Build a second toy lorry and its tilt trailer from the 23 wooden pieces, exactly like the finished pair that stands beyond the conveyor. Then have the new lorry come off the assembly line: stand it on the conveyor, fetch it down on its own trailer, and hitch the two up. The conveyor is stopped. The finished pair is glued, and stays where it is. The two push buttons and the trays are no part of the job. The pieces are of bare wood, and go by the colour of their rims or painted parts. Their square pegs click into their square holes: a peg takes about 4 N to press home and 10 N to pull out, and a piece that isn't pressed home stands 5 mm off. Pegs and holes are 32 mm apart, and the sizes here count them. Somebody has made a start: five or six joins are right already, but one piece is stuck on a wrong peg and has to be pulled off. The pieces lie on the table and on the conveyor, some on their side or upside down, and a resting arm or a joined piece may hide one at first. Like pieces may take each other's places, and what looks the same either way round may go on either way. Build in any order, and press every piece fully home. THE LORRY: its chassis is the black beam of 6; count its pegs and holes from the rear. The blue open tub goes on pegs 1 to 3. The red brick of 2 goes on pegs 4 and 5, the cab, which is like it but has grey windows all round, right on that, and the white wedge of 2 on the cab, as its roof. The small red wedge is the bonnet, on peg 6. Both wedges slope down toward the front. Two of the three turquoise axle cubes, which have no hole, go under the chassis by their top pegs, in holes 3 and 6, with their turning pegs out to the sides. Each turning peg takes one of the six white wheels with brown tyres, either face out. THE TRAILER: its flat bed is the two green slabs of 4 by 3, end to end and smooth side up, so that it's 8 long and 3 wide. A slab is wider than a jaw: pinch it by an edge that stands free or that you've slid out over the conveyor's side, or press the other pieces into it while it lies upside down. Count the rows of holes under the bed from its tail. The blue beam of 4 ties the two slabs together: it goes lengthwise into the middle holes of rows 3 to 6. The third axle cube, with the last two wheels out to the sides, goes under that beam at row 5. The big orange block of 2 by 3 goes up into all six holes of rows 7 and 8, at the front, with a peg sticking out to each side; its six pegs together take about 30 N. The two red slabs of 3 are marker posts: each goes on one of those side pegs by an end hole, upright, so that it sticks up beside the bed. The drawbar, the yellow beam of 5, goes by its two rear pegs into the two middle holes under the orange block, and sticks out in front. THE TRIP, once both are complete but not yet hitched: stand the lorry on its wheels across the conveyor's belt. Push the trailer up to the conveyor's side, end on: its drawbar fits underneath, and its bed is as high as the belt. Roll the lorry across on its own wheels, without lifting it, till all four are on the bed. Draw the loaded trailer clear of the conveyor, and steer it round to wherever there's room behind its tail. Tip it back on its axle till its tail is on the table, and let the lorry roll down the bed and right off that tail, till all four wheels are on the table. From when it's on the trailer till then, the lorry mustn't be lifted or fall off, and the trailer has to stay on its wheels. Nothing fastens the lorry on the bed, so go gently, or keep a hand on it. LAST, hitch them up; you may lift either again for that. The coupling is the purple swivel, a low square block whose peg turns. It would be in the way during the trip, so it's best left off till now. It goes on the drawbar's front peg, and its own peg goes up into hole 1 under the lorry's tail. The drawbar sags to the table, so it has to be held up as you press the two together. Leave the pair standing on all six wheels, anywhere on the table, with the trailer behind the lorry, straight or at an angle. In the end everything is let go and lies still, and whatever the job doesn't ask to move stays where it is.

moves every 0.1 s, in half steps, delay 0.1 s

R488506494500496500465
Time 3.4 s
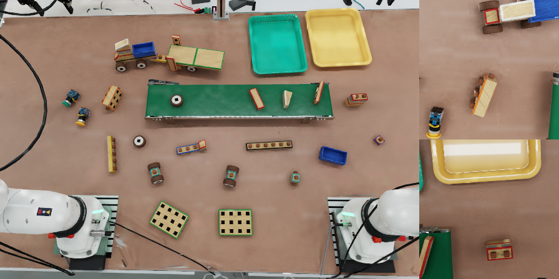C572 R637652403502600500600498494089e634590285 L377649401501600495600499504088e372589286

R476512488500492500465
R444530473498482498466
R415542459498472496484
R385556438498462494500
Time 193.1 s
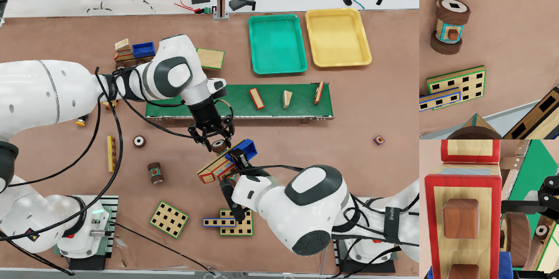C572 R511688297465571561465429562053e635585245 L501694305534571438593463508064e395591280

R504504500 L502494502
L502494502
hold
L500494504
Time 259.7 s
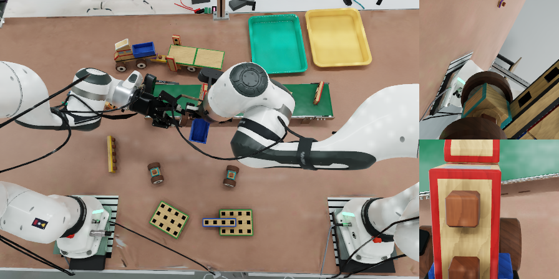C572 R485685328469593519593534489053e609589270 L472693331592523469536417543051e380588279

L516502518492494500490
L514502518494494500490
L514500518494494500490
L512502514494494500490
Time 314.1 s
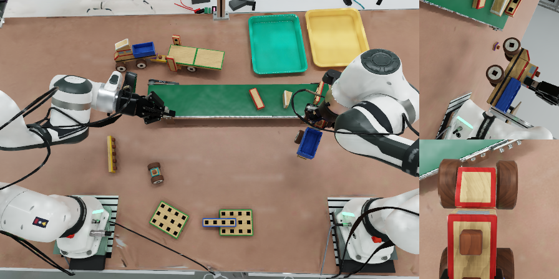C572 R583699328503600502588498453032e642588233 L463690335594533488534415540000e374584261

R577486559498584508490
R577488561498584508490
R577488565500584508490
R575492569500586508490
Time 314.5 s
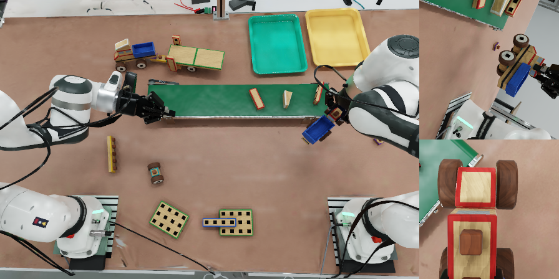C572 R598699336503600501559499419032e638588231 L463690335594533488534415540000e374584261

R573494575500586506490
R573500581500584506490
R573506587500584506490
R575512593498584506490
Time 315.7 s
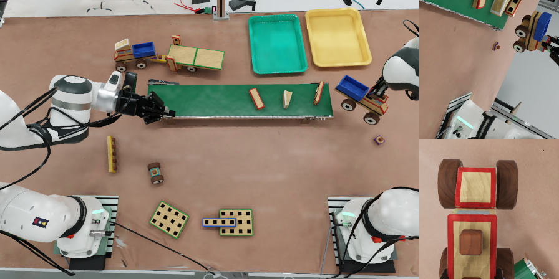C572 R636706360501600501435501424032e630584253 L463690335594533488534415540000e374584261

R565576579498558502490
R547584567498542502490
R535588556498530502490
R523580546498518502490
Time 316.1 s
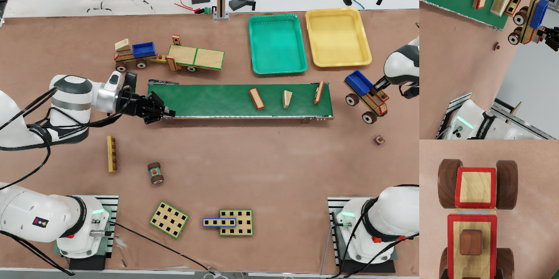C572 R645716367500600501416501446032e633585266 L463690335594533489534415540000e374584261

R515572538498510500490
R512556534
R510544532
R510532530
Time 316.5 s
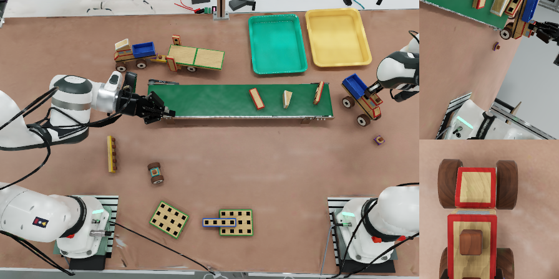C572 R646726368500600499413500451032e635587275 L463690335594533489534415540000e374584261

R510526528
R510520528
R510520528
R510518526
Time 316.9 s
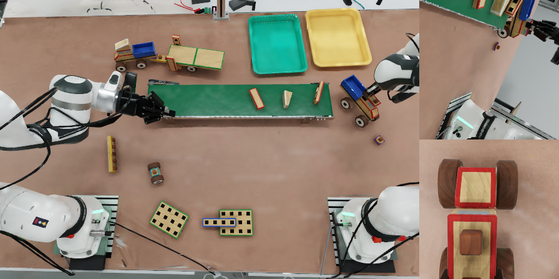C572 R646728369500600499413500451032e635587277 L463690335594533489534415540000e374584261

R510516526
R510516526
R510514526
R510514526
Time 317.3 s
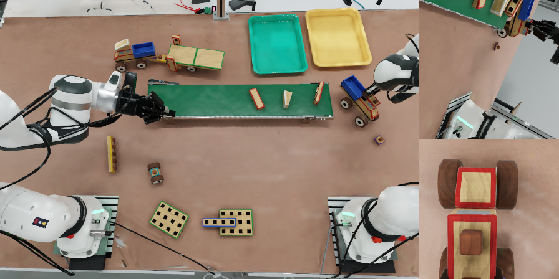C572 R646729369500600499413500451032e636588278 L463690335594533489534415540000e374584261

R508512524
R502510518
R498506510
R496502504
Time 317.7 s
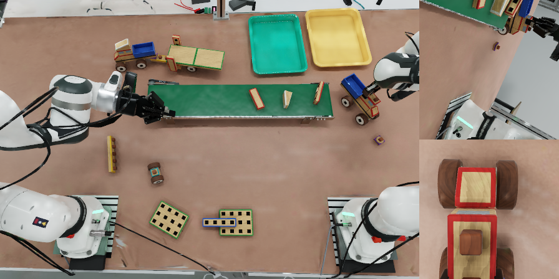C572 R648730372500600500413500451032e636589281 L463690335594533489534415540000e374584261

R496500496
R498500492
R500500492
R500500492
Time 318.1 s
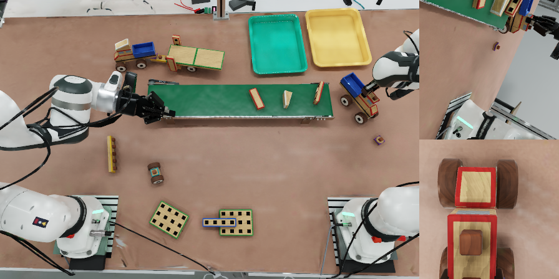C572 R648730373500600500413500451032e636589282 L463690335594533489534415540000e374584261

R500500492
R500500492
R498500492
R498500492
R498500492
R498500492500500500522
R498500492500500500522
R498500492500500500522
R500498494500500500514
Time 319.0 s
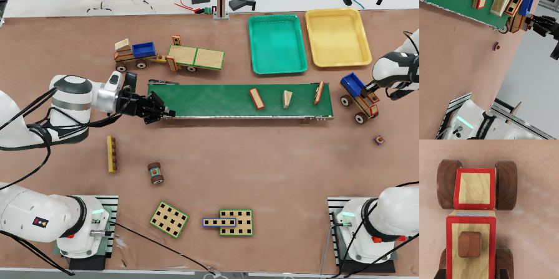C572 R647731372500600499413500451046e636589282 L463690335594533489534415540000e374584261

R500494502
R500490506
R500490506
R500492504
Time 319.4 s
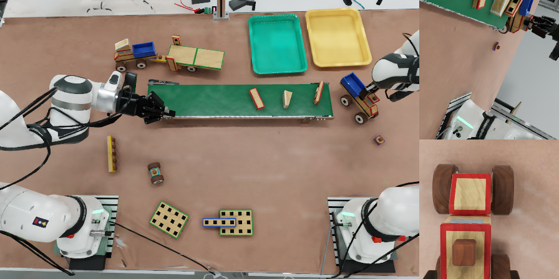C572 R647731372500600499413500451053e636589282 L463690335594533489534415540000e374584261

R500494504
hold
hold
hold
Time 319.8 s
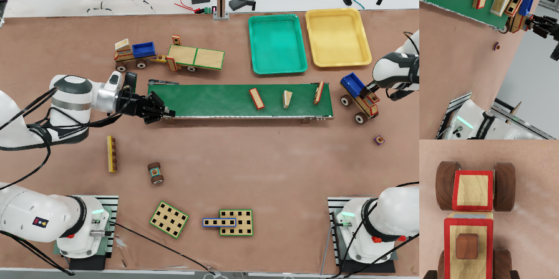C572 R647730372500600500413500451053e636589281 L463690335594533489534415540000e374584261

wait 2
R500500498
hold
R500490498
R500480498
R494460502498498500500
R490442506496496500500
R464436520492490500530
R442436533486484498530
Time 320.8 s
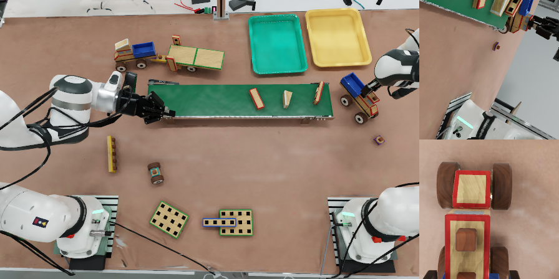C572 R646726372500600499413500450054e635588279 L463690335594533489534415540000e374584261

R405454551478474496528
R375474564472466492515
R351498570468462488500
R339520576466460486500
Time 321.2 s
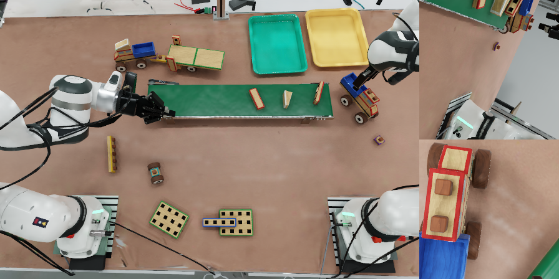C572 R633716376505599490420498440083e632588280 L463690335594533489534415540000e374584261

R333536570464460482500
R333542564464462480500
R331540552466462476500
R329534540468464474500
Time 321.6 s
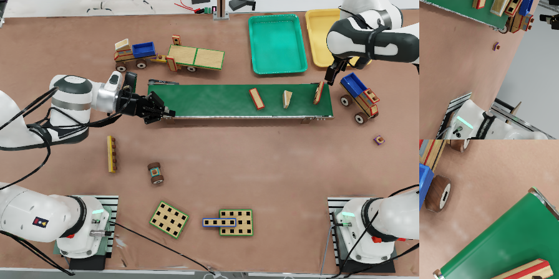C572 R609716382520595477434496425083e625595294 L463690335594533489534415540000e374584261

R326530524470464470500
R326526510474466466500
R326526494478466464500e361620568
R326526482480468464500e351628548
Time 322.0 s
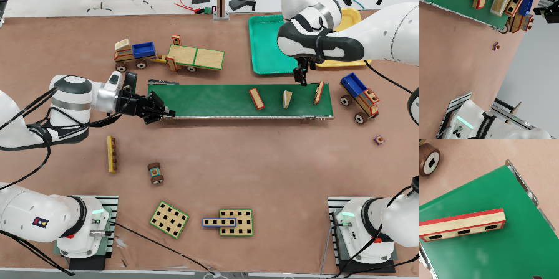C572 R581716381544585472451497413083e608608307 L463690335594533489534415540000e374584261

R346526476484472466500
R366526474488474468500
R402528483490482478500
R434528491492488486500
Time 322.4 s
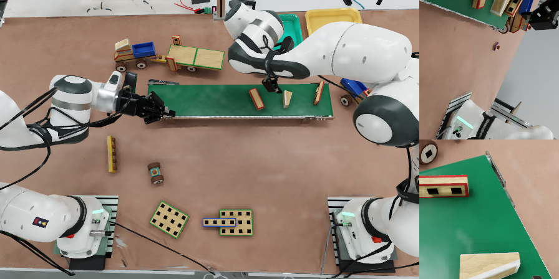C572 R561716375562575476463501407083e592619309 L463690335594533489534415540000e374584261

R468526504492496494500e454562507
R488524510492500498500e472544508
R494522508490500502500
R490524498488500506500
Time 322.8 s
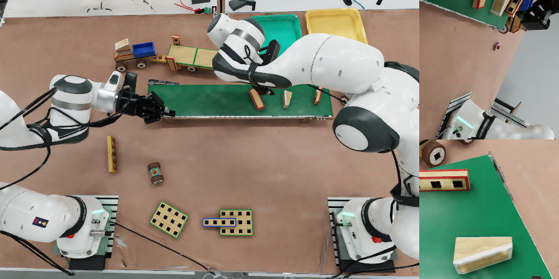C572 R557717376568571480466506406083e585626308 L463690335594533489534415540000e374584261

R486526492486500506500
R484526488486500508500
R486524492488500506500
R490518496492500504500
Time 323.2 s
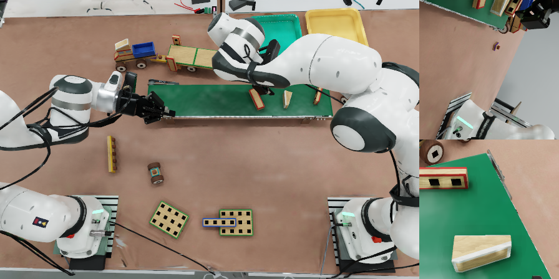C572 R556718375567571478466502406083e584627309 L463690335594533489534415540000e374584261

R496510500
hold
hold
R502494500
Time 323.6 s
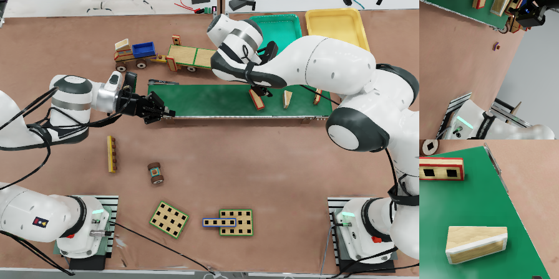C572 R555720375566571476466499406083e584629310 L463690335594533489534415540000e374584261

R502496498
R502496498
R504498498
R504498498
R502498498
R502498496
R500498496
R500498496
R506502494
R510508492
R522520488
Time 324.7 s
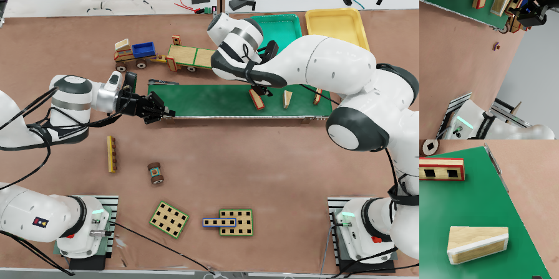C572 R555720375566571476466499406083e584629310 L463690335594533489534415540000e374584261

R532532486
R542542485502500500500e504468480
R548548483e502466476
R548542483
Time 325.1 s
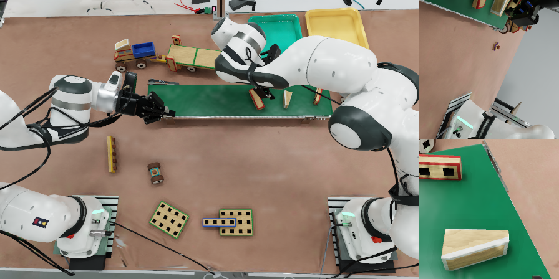C572 R559725374566571474465498406083e585628310 L463690335594533489534415540000e374584261

R544536481
R538530481
R534526482
R532524484e492474472
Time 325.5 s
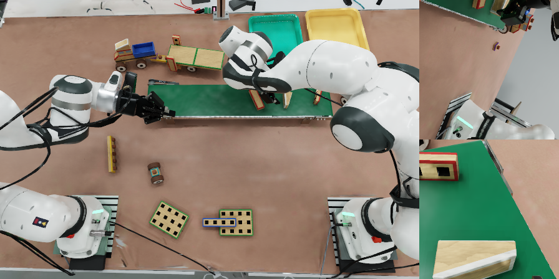C572 R565732372566570474465498406083e585625308 L463690335594533489534415540000e374584261

R530522486e488478472
R526516490
R520512490504494498500
R512508492
